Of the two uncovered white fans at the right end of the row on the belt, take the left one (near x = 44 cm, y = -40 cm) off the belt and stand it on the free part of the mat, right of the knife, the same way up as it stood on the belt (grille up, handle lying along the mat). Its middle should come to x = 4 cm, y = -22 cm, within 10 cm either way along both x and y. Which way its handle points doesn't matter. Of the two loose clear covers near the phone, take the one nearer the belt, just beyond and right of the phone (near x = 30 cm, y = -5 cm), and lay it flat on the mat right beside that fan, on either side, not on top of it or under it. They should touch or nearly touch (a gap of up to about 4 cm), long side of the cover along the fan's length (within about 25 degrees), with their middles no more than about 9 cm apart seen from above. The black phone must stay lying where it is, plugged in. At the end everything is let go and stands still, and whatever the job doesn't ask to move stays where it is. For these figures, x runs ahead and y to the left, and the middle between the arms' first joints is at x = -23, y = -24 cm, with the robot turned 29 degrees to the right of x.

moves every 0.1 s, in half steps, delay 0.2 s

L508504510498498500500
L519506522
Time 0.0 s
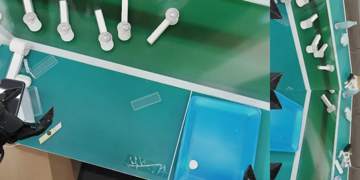C579 R595700236500560580600502498108e553653111 L435698282541559570586501449108e411662155

L543508548494494499500e464552580
L558516565490488500500e471584627
L576512585488486503486
L590514599486484501486
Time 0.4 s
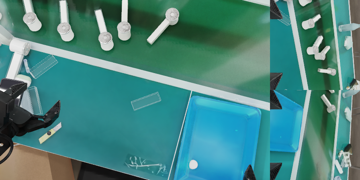C579 R595700236500560580600502498108e553653111 L439702288536563569589499455108e408669166

L599506611489484498478
L586518612484480502484e526530701
L588530618478476503481e553520701
L603536633474472504487e577510708
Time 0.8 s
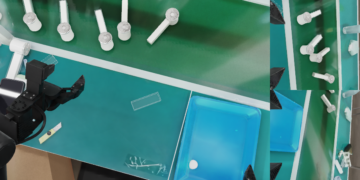C579 R595700236500560580600502498108e553653111 L453706303528569567594496465090e413686198

L614538645470472505481e591496707
L620544643468472505486e599478695
L618546634470474505488e597464667
L602538610480482502493
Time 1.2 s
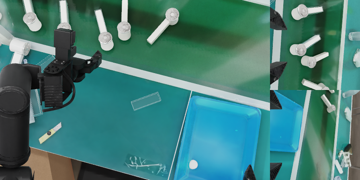C579 R595700236500560580600502498108e553653111 L467713323516578561598494482069e423688225

L572542593486486503500
L568544583488488501500
L548542567492492502500e525450568
L536536553e508456554
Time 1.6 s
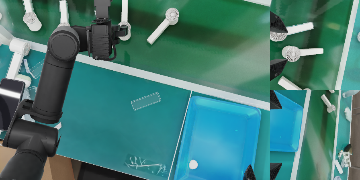C579 R595700236500560580600502498108e553653111 L485723345506586550600494498060e439680250

L510532537
L504524520
L500512510
L500504502
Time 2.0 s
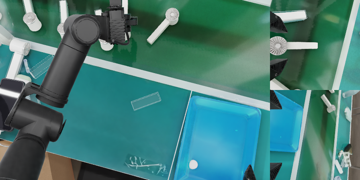C579 R595700236500560580600502498108e553653111 L491731355505587548600494500060e443673259

L500498502
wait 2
L500510508
L501520514
L501540522496500501500
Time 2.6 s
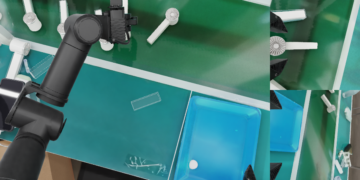C579 R595700236500560580600502498108e553653111 L491732356505587548600494500060e444672261

L503556530
L502552528
L501544522
L502532516e517470523
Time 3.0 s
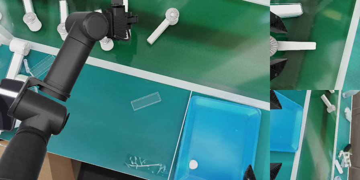C579 R595700236500560580600502498108e553653111 L491741361505588547600494500060e446667264

L501524512e515472519
L494516512
L497510507
L502502502500500500460
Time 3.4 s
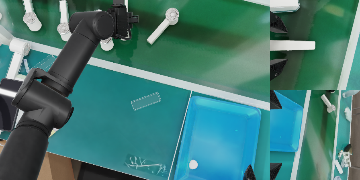C579 R595700236500560580600502498108e553653111 L492747364505588547600494500060e450663268

L502500500500500500460
L500500500500500500460
L500502498498500500468
L500502498498500500478
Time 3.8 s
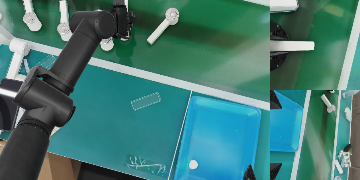C579 R595700236500560580600502498108e553653111 L492748365505588547600495500027e451661269

L500502498500500500478
L500502498500502500478
L498490498
L498480498
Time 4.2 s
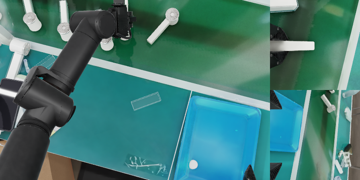C579 R595700236500560580600502498108e553653111 L492748365505588547600495500022e451661269

L500454502
L501434504
L502432508
L501438506
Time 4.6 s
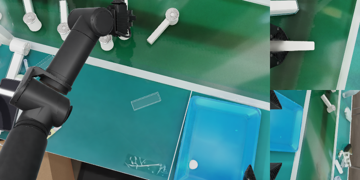C579 R595700236500560580600502498108e553653111 L492742364504589546600496499022e449662269

L500456502
L499470504
L498488502e487492505
L498494502e489492505
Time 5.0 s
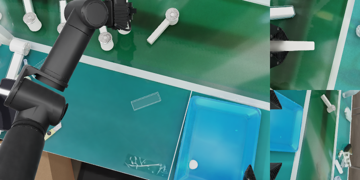C579 R595700236500560580600502498108e553653111 L492732365505588546600495499022e446662269

L493496506
L499496504
L499494504
L499494504
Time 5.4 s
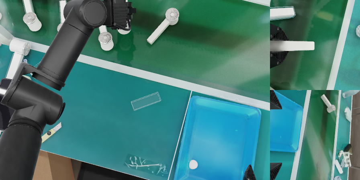C579 R595700236500560580600502498108e553653111 L492731364505589546600495499022e445661269

L498496502
hold
hold
hold
hold
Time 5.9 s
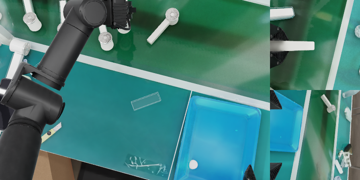C579 R595700236500560580600502498108e553653111 L492731365505588547600495499022e444661269

L499486496
L501472494500502500490
L498458466500510500490
L494450438500514502490
L487462407500518502490
L489474386500522500490
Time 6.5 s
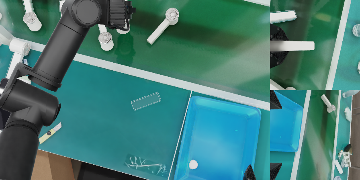C579 R595700236500560580600502498108e553653111 L491723360506588546600496495022e441664267

L482490375500522502490
L484496374500522502490
L485502370500522502490e420528434
L484506372500522502490e410514436
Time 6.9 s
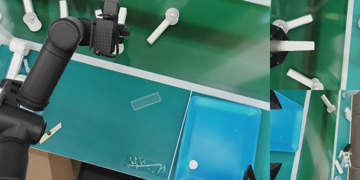C579 R595700236500560580600502498108e553653111 L489717337512588546598497481022e428674256

L481512369501524504490
L485514368500524502490
L485518368498522502490
L485522370498522502490e417478439
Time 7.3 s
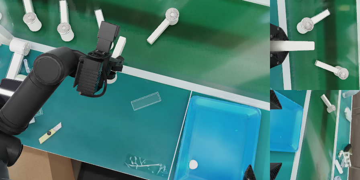C579 R595700236500560580600502498108e553653111 L486717312518588544594498465022e413677242

L485530370498522502490e415468439
L482538373501524504490
L488554374498520502490
L484564381497514503490
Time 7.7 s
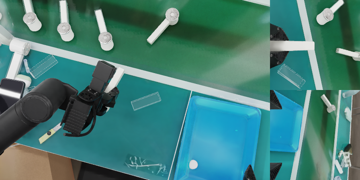C579 R595700236500560580600502498108e553653111 L483722287523588542587500452022e398674229

L488572402496508501490
L492574426
L495568448
L498562462
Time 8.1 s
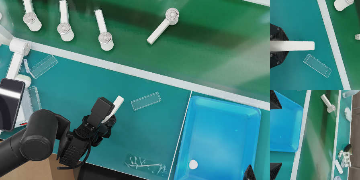C579 R595700236500560580600502498108e553653111 L480734268526588541583501444022e391672213

L498548480
L498538484
L500524492
L502518491
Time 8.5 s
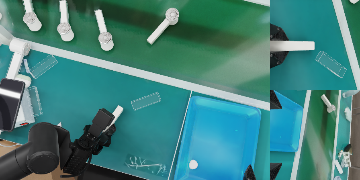C579 R595700236500560580600502498108e553653111 L479745262526588540583501444022e390672207

L503510495498500500530
L503504495498500498530
L502502498500500500526
L500502498500500500511
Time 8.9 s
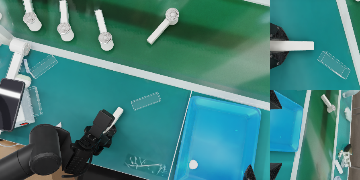C579 R595700236500560580600502498108e553653111 L479748262526588539583500444033e391672207

L499502496
L501502496
hold
hold
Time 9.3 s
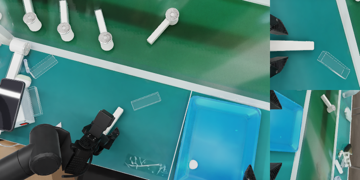C579 R595700236500560580600502498108e553653111 L479748262526588539583500444051e391672207

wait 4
L500484500
L500468500
L490432510
L482406518
L461394544497506507500
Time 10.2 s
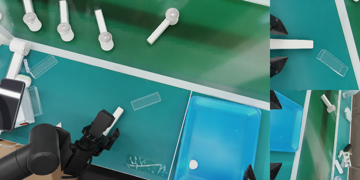C579 R595700236500560580600502498108e553653111 L480743261526589538583499444051e390671208

L442394562490512512500e478460595
L417414596493512516505e469430611
L405440607492512518505
L395468607488512519505
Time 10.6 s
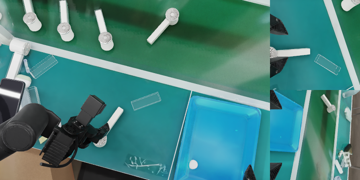C579 R595700236500560580600502498108e553653111 L471724266524593528579498439052e386664220

L396486605487514517500
L395500601485512518500e512458571
L397506601485512518500e509428576
L395512601486512520500
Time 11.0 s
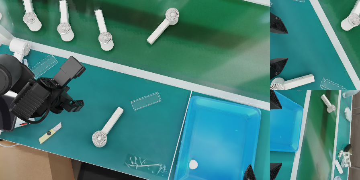C579 R595700236500560580600502498108e553653111 L450720285515598515572500430057e383651238

L389516600484514520500e513412567
L381524602485512518500e514434552
L373532608487512517500e518450543
L382542598490508512500e516466533
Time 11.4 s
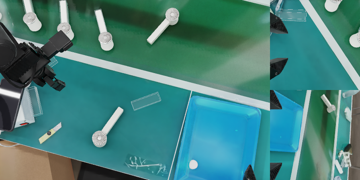C579 R595700236500560580600502498108e553653111 L435724300506600505566500425057e385639250

L395548583494506510500e516482525
L431544548497504507500
L472534514
L501516504
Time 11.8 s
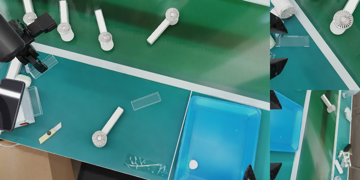C579 R595700236500560580600502498108e553653111 L417732315501600500563500422057e387635255

L500504500
hold
hold
L500510502
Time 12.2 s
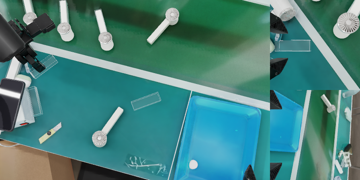C579 R595700236500560580600502498108e553653111 L416735316500600500563500422057e388636255

L500520502
L500538500
L500552498
L499552496
L497544497
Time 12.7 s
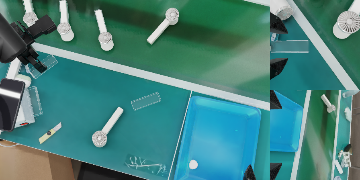C579 R595700236500560580600502498108e553653111 L416740317500600501563500422057e389637256

L498532498
L498524498
L500516500
L500510502
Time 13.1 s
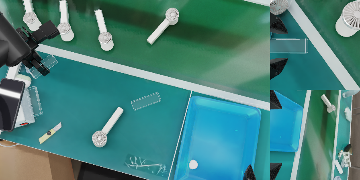C579 R595700236500560580600502498108e553653111 L416748316500600500563500422057e391641256

L498506502500500500494
L498502502500500500494
L500500500500500500488
L502500500500500500488
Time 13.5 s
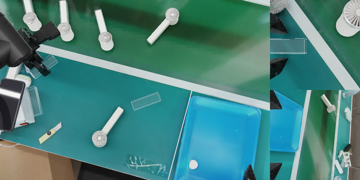C579 R595700236500560580600502498108e553653111 L415750316500600500563500422054e391642257

L502500500500500500488
L500500500500500500488
L500500500500500500488
L500500500500500500488
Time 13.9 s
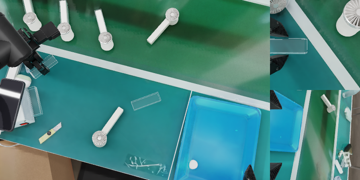C579 R595700236500560580600502498108e553653111 L415750316500600500563500422040e392642257

L500500500500500500488
L500500500500500500488
L500500500500500500494
L500500500500500500494
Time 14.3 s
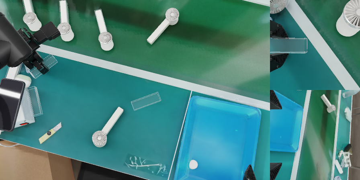C579 R595700236500560580600502498108e553653111 L415750316500600500563500422033e391642257

L500486500500500500494
L500474500500500500504
L499452504
L499436504
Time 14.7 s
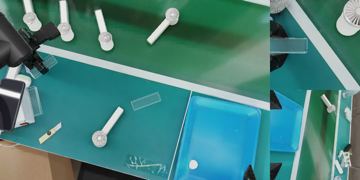C579 R595700236500560580600502498108e553653111 L416749316500600500563500422033e391641256

L501446506
L501464506
L500482502
L498492502
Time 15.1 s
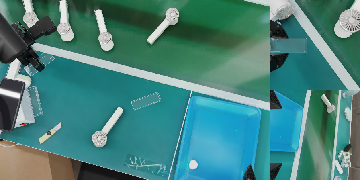C579 R595700236500560580600502498108e553653111 L416739316500600500563500422033e389637256

hold
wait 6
L505488495500498500500
L512476489
L534470470502494500500
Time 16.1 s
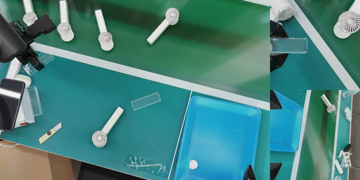C579 R595700236500560580600502498108e553653111 L416737316500600500563500422033e388636255

L554468449502490500500
L574474428500488500500
L584478418500486500500
L596484405498484498500
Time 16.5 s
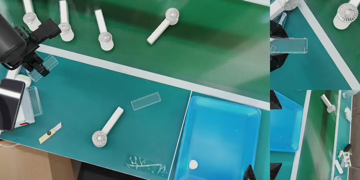C579 R595700236500560580600502498108e553653111 L423731308500600500568501427033e387637254

L600482396498480500500
L614486385498478500500
L614492370497476503500e493504489
L602518369495476503500
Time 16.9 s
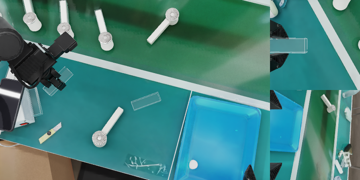C579 R595700236500560580600502498108e553653111 L439729295501600502574500432033e388641253

L586542382495484503500
L563560416496492501500
L548570440
L525568464
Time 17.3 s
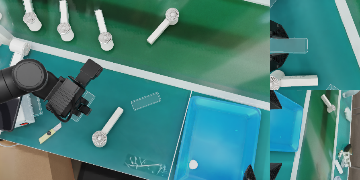C579 R595700236500560580600502498108e553653111 L459733274500600501583501444033e388645251

L515562474
L504548489
L502536489
L501524494
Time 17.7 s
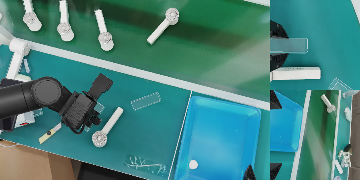C579 R595700236500560580600502498108e553653111 L464745268500600501583500444033e392652251

L501518494
L502510498
L502506498
L501504496
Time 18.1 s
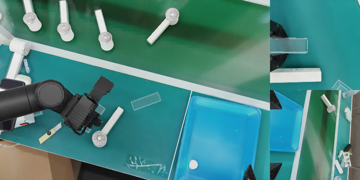C579 R595700236500560580600502498108e553653111 L464749267500600501583500444033e393654250

L499504496
L499504496
L502502498
hold
hold
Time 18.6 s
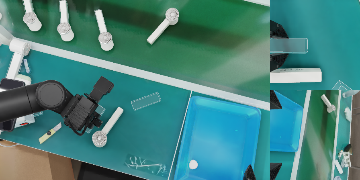C579 R595700236500560580600502498108e553653111 L464750267500600500583500444033e393654250

hold
hold
L498500500500498500514
L498500500500498500511
L498500500500500500508
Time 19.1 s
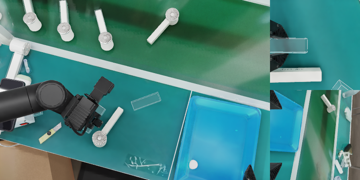C579 R595700236500560580600502498108e553653111 L464750267500600500583500445034e393655250

hold
hold
hold
hold
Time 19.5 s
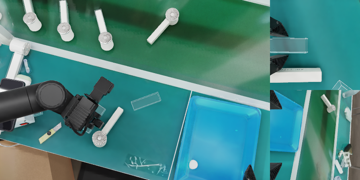C579 R595700236500560580600502498108e553653111 L464750267500600500583500445043e393654250

L502488500
L500476502
L501450504
L501430504
L503418505502500500513
L501412506502500500513
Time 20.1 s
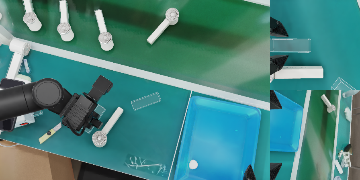C579 R595700236500560580600502498108e553653111 L464743266500600499583500445043e391652250

L502424508502500500523
L504438509502500500517
L503458505502500500516
L501472506502500500509
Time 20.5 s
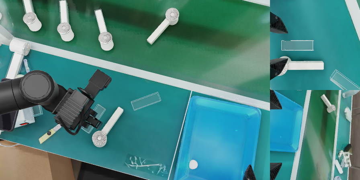C579 R595700236500560580600502498108e553653111 L464727266500600499583500445062e389646251

L500486502502500500505e497480507
L501494504e497484507
hold
hold
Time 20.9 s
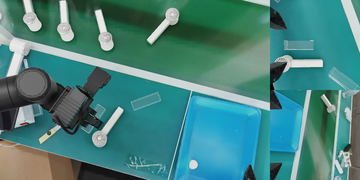C579 R595700236500560580600502498108e553653111 L464722267500600500583500445073e388643252

hold
hold
hold
hold
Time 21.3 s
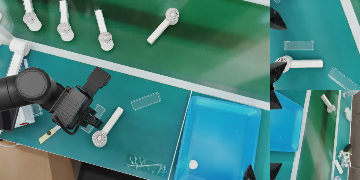C579 R595700236500560580600502498108e553653111 L464722267500600500583500444074e388642252

hold
hold
hold
hold
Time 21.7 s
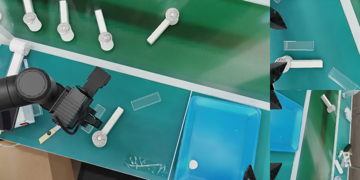C579 R595700236500560580600502498108e553653111 L464722267500600500583500445074e388642252

hold
hold
hold
